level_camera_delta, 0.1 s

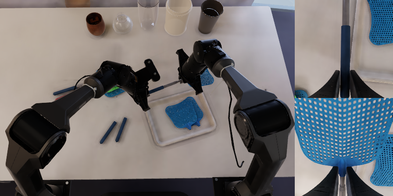R 132 776 388, -16 98 8, 39 14 -91, 9. L -5 776 332, 36 92 13, 38 -2 -92, 13. Camera 858, 0 93 38, 100 0 0

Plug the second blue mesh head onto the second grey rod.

R468498482494498508491 L527479517510497489487
